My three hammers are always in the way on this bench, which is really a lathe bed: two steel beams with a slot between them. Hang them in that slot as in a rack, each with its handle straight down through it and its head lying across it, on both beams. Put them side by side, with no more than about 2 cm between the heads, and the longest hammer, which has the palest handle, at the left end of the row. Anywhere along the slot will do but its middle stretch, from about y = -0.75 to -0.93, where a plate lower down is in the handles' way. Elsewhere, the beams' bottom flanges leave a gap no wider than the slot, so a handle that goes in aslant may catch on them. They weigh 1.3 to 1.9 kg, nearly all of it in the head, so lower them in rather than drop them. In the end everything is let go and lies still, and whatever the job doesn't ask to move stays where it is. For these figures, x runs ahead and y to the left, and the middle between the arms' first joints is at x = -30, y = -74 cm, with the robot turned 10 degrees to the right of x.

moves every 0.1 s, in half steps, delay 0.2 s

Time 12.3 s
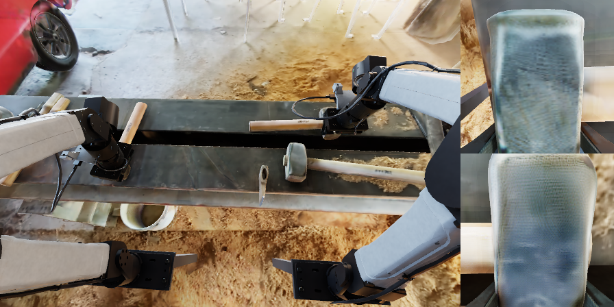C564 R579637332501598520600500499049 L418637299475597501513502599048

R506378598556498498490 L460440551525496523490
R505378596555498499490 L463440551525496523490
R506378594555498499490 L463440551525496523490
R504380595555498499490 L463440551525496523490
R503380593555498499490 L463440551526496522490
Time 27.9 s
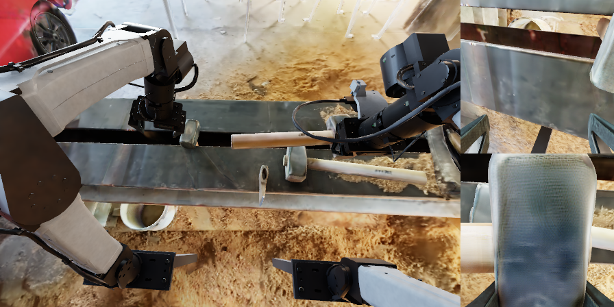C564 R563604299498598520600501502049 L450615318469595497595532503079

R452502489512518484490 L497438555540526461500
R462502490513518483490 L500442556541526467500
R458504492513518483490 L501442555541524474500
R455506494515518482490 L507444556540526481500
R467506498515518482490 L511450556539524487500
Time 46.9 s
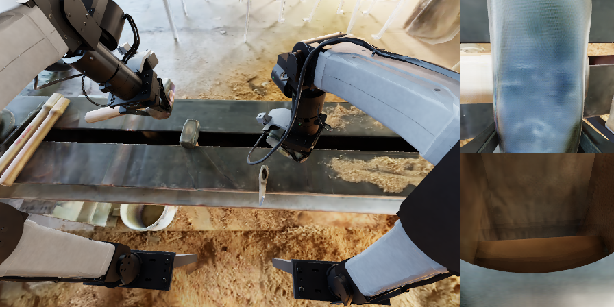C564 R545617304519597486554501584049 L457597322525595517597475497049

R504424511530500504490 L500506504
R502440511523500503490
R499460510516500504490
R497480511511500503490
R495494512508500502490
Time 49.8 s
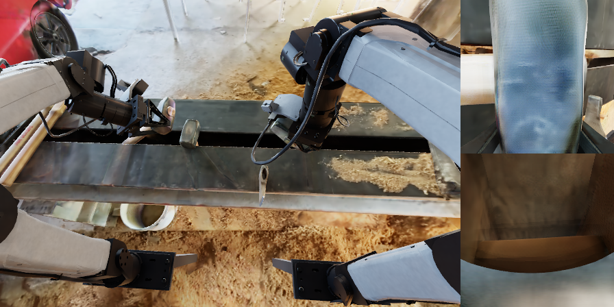C564 R546605305518598501553490584049 L453614322563576519577436501048

L539514468494502413490
L538510466495498411490
L540508465496498417490
L542502464497496423490
L544484468498496432490
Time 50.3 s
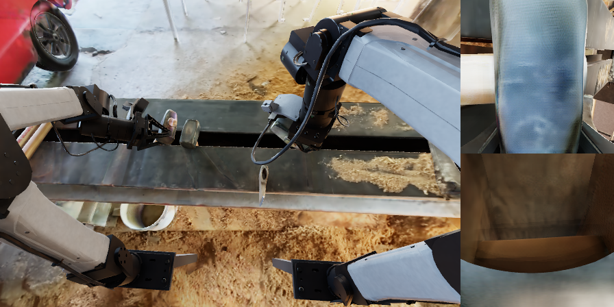C564 R546605305518598501553490584049 L452627322578560518560420504048

L544468468496496437490
L537466472499496450490
L531476470496498461490
L527484471495498468490
L528482465492498466490
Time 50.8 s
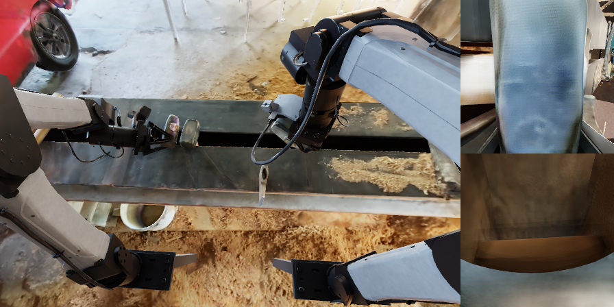C564 R546605305518598501553490584049 L452633323582553519554416500048

L526488464490500471490
L522494466491500473490
L520498470491500477490
L516502472493500481490
L513508474494500485490
L511512475496502489490
L511512475496502489490
L511512475496502489490
L511512475496502489490
L511512475496502489490
L511512475496502489490
L511510475496502489490
L511510475496502489490
L512510477492502491490
L510510478491502492490
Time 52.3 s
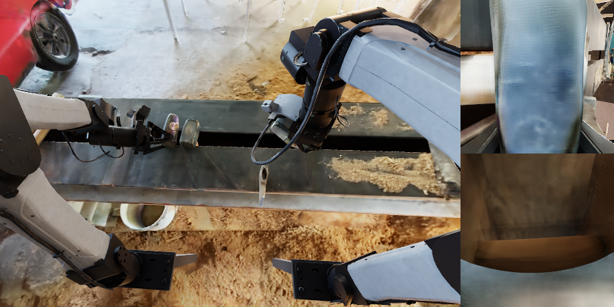C564 R546605305518598501553490584049 L451634323583552521554416498048

L511510480488502495490
L510510481486500496490
L508510482487500498490
L508510482488500500490
L506510483487500501490
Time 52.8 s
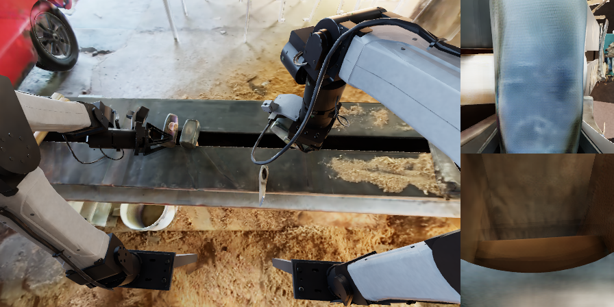C564 R546605305518598501553490584049 L451634323585548523550414496048

L504510484487500501490
L504508486488500503490
L504508486488500503490
L504508486488500503490
L502508487490500503490
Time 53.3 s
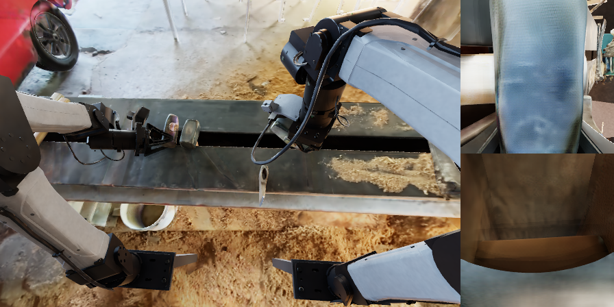C564 R546605305518598501553490584049 L452634323585547523549413496048

L499508491492500502490
L498508492493500504490
L498508492493500504490
L498508492493500504490
L498508492495500503490
L499508494495500503490
L499508494495502503490
L499508494
L499506494
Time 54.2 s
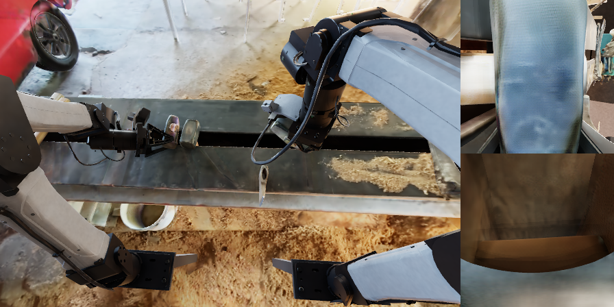C564 R546605305518598501553490584049 L452634322585547521549413499048

L498506497
L499506498
L498506501
L498506501
L498506501
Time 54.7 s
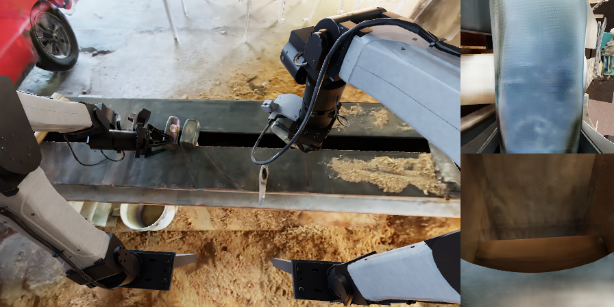C564 R546605305518598501553490584049 L452633321586548520549413500048

L498506501
L498506501
L498506501
L498506501
L498506501
L503500501502500503521
L505492501501500502521
L503490501501500502519
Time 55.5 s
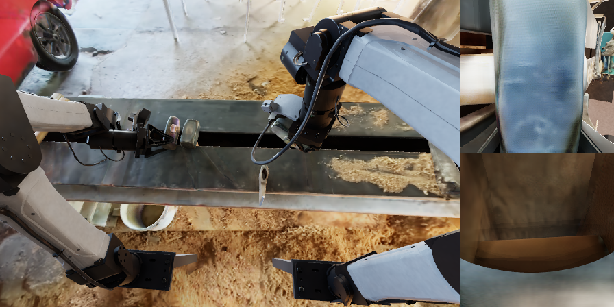C564 R546605305518598501553490584049 L452634321586548520549413500049

L497500502501498506500
R489502502497496499490 L486500504501498506500
R479502500497490499490 L477498504501498506500
R452504500496478498490 L462498506501498506500
R428508500494468497490 L451498507
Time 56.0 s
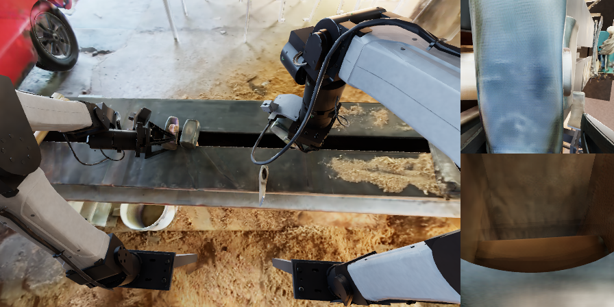C564 R545605305518598501553489584049 L453632321586546519547412499067

R410510501491458496490 L443496510500496504500
R402512506489454497490 L436494514505494504500
R428510511492466498490 L444494516507494505500
R433508511494466497490 L451480519511494515500
R429506509494464497490 L455464522512494521500
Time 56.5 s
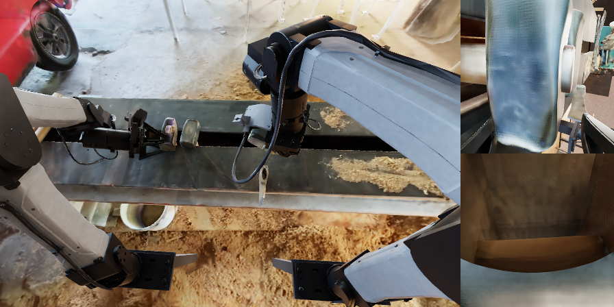C564 R531607303520598503532491594049 L449632319587547515548412502068

R444504507493470495490 L461462525512494521500
R431510505491466496490 L463434528515494530500
R425516502490462494490 L468404532518492536500
R444514502490470494490 L475402537520490530500
R446532499489472493490 L484400537521490532500
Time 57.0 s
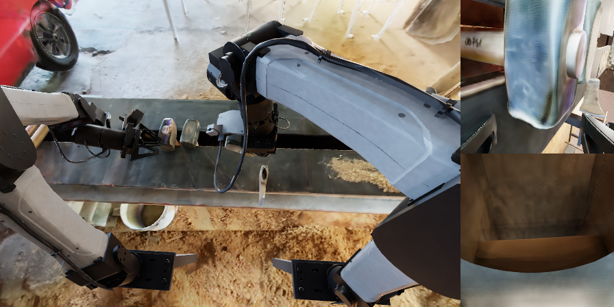C564 R518608304521598505512492599049 L444632317580559510559420503068

R452548493486476492490 L493412532513490534500
R458566492482480489490 L498434529508492537500
R461582492481484488490 L499446535509494539500
R469570495485488490490 L497458534510492529500
R475570493486490492490 L498468536511490531500
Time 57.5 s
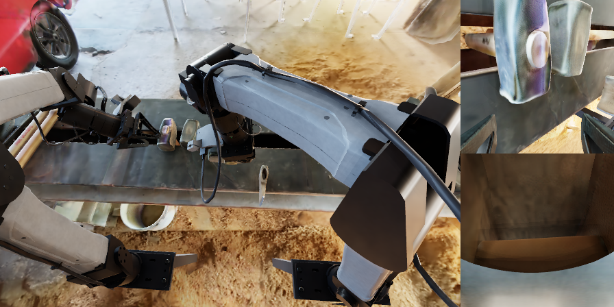C564 R508616302524597503496498600049 L444622317562578507578438498068

R485566490487492494490 L495468540515490533500
R496556489487494494490 L498462545519490528500
R504560484486496492490 L499456554525490532500
R512562477484496488490 L496456560528488532500
R516554475484496488490 L496454560530486524500
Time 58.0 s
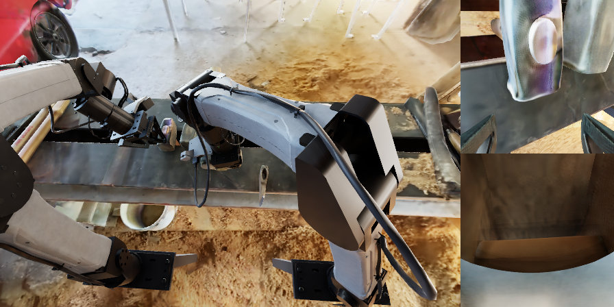C564 R501627304525597503492499600049 L445625316542591498591458496068

R516544475484496488490 L500450567535486528500
R517534477485496490490 L500446572538486534500
R511528482487496494490 L503438574541484534500
R510526485490496494490 L506434575542484529500
R509526488490498494490 L501434573543482522500
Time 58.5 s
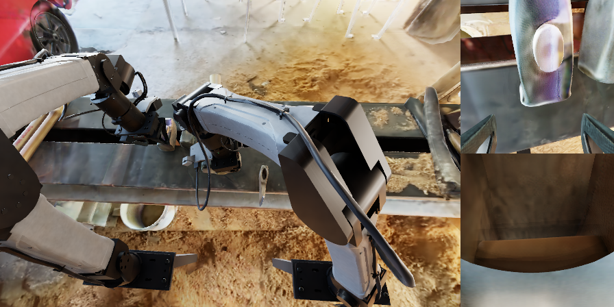C564 R501634304525597503491499600049 L446626317518598498598482491068

R507528489490498494490 L499436570540482514500
R506528490490498494490 L501438566539482508500
R507530492490498494490 L506438563538484501500
R507526489490498494490 L509442560536484495500
R511522487489498493490 L508444558536486491500
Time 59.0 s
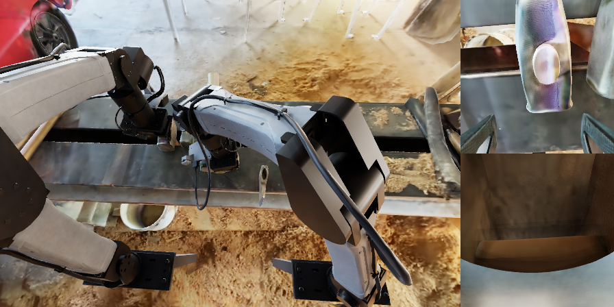C564 R500635305523597505491497600049 L446624320498600503599502489068

R513518486489498493490 L509444555534486487500
R513516483489498493490 L510444554533486485500
R513516483489498493490 L512446553533486485500
R513516483489498493490 L514450548530490485500
R513516483489498493490 L512466537521494488500
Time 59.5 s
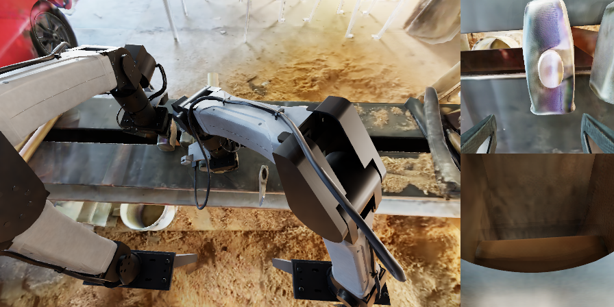C564 R499636306523597505491497600049 L446622322495600507599506492068

R512512484489498493490 L508488521511496491500
R511510487492498493490 L503502510501498495500
R509508488493500495490 L500508500
R506508490494500497490 L498508497
R505508493495500499490 L498508497
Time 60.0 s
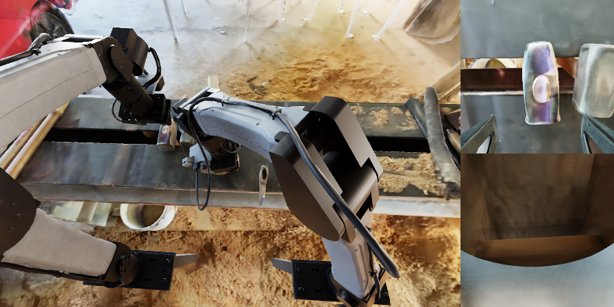C564 R500637305525597504490499599049 L448616328500598520600501496068

R503508494 L498508497
R503508494 L498508497
R501508495 L498508497
R501506495 L498508497
R501506495 L498506497
R501506495 L498504497
R501506495
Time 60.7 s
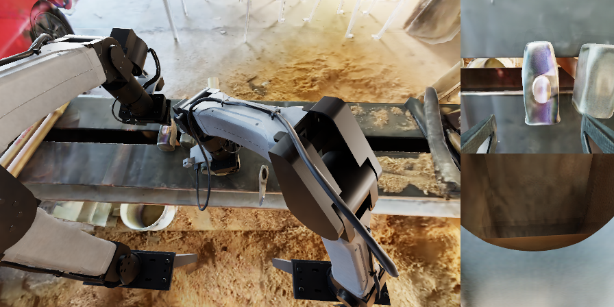C564 R500637304526597503489500599049 L448616327501598519600500496068

R501506495
R501506495
R502506496
R501506495
R501506495
R501506495
R502506496
R502504496
R501506497499500498524 L503524505501496502500
R500508500500500500524 L507548508502494499500
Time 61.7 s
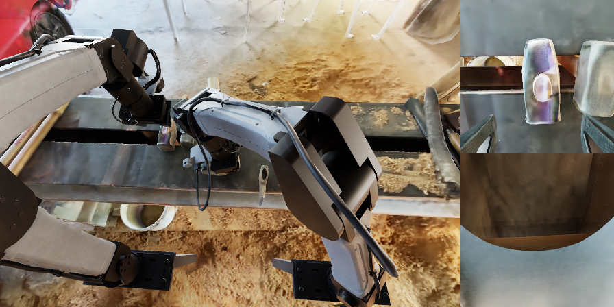C564 R500637304526597503490500599049 L447617327500598518600500496068

R502506499500500500522 L509576511502492499500
R500504504 L510594513500490500500
R500504504 L510576517503492501500
R500494507 L506554522507494500500
R501486509 L506538522510496501500
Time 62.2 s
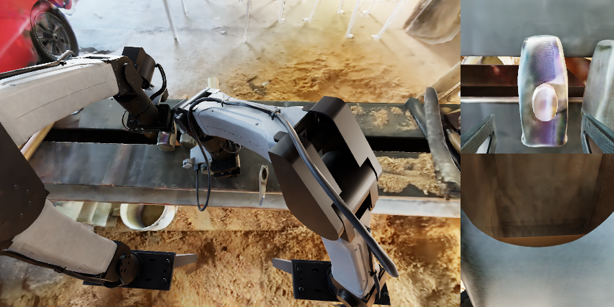C564 R500637303525597501490502599072 L447628327500599515600500499068

R499462510505500501500 L506524518507496500488
R495438512509500504500 L505518509505498501488
R496416514513500506500 L505512504503498501460
R502398515515502510500 L504508500503498501460
R506400515515502510500 L499508498500496504460
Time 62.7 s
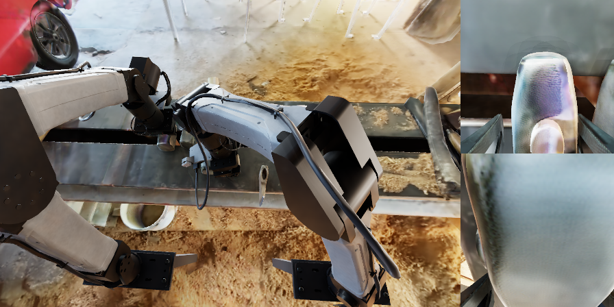C564 R501635303526597500490503599072 L448633330500598517600500500057

R522406518515508510527 L499508498502498503460
R538416522515512510527 L499508498502496503460
R546424524515516510514 L496508498
R572420532517526513500 L499480522513496502490
R592418539516534516500 L504452546525498499490
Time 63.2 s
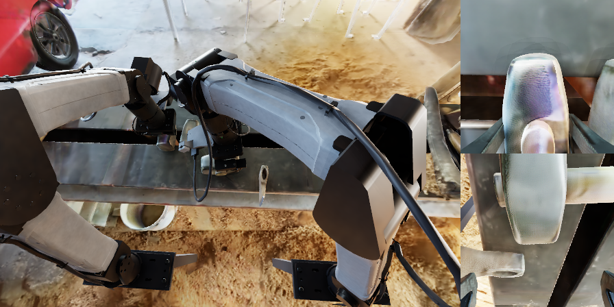C564 R503616305520598505493496600098 L449633330500598519600500500045

R599428535516538516500 L509436555530502496490
R596444526512536514500 L512420565536504495490
R581462513510530510500 L518404575544506496490
R553478508507520508500 L520398579545506495490
R555478507508522507500 L529400578544510496490
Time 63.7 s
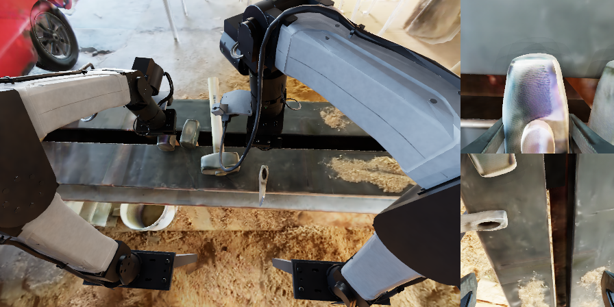C564 R522601311512599509517489598098 L449633330499598519600501501045

R564472507509524508500 L538400578543516494490
R576466504512530509500 L548400572541520495490
R563470505512524509500 L546400568540520493490
R560470500514524508500 L537402569539516491490
R563474496512526509500 L527402570539512491490
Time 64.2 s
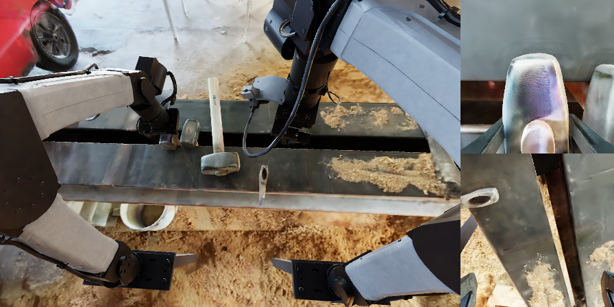C564 R536594310508599510533488593098 L451633331499598522600502497045

R572472493514530508500 L523402572539510491490
R559476498513524506500 L523402572539508491490
R556476493515524505500 L520404571539508491490
R559478489513526506500 L520404571539508491490
R569476483514532508500 L519406570538506490490
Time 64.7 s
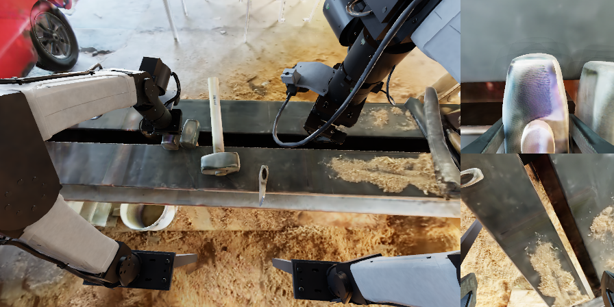C564 R549588307505599514550485585098 L453633331499598522600502494045

R553480492515524505500 L519410565536504491490
R549480485515524505500 L513438546526502492490
R549482481515526505500 L510458533518502494490
R557480479515530505500 L509474523511502496490
R548482486515524503500 L508476521511502496490
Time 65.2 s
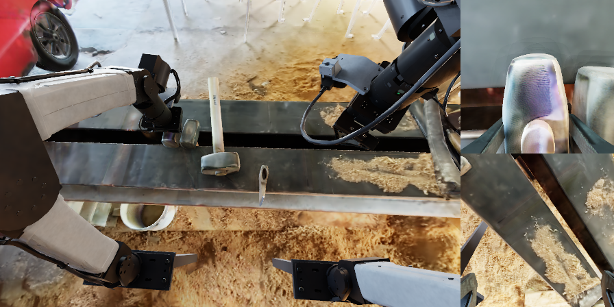C564 R560583302503598519564484575098 L453632332500597523600501492045

R534486492513518502500 L506488510505502497490
R528494493510516501500 L504500500499502498490
R528496496510516501500 L503508494495500499490
R529496497512516500500 L502514487493500500490
R523494500512512500500 L500518484490500499490
